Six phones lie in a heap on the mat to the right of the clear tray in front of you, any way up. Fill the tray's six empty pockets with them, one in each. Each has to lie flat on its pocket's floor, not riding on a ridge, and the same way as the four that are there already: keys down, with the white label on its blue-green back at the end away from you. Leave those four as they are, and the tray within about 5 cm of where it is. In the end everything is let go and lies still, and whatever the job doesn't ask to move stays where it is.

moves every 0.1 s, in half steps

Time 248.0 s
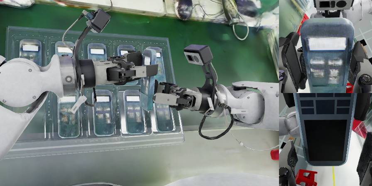C563 R547629296400496498496586551075e664576278 L550621309597494523506413451055e457623222

hold
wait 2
R518500501 L480504498498498503490
R535500504501500498500 L461504496496498507490
R548504513508502486500 L450512495491494520490
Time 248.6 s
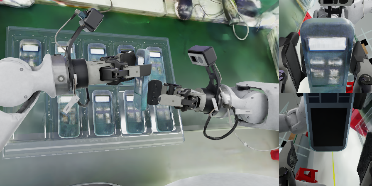C563 R551630296400499497497585552075e666574275 L546623309597499525511412453055e453621221

R548506520514504476500 L451520493488492530490
R550500526515506474500 L450522490489492533490
R550500526515506474500e542476446 L450526490488490534490
R550500530515504474500e538484445 L449530489488490534490
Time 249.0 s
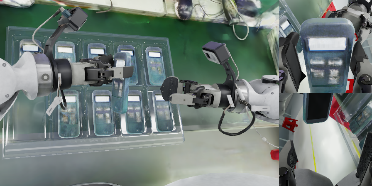C563 R561632299402519499514579560075e673569267 L536628307592524530534413464055e444614217

R549498532516504475500 L447530488489492535490
R549498535518506476500 L446534490488492534490
R550500533516504475500 L446534490488492534490
R552504534515504474500 L444538489488492534490
